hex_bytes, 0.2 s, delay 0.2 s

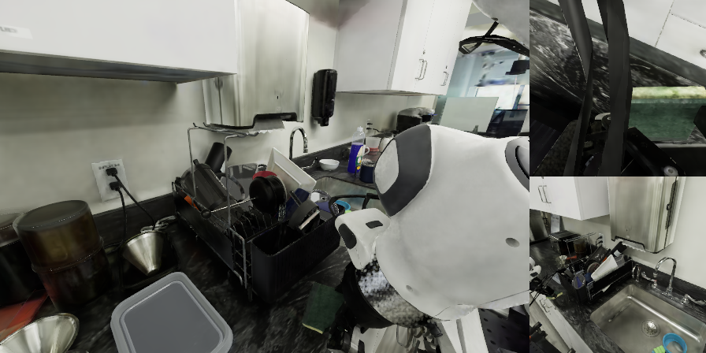R 121 348 252, -14 89 43, -47 33 -82, 67. Camera 402, 0 34 94, 100 1 0

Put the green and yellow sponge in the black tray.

7FE7ED7FC7FE814803B2F
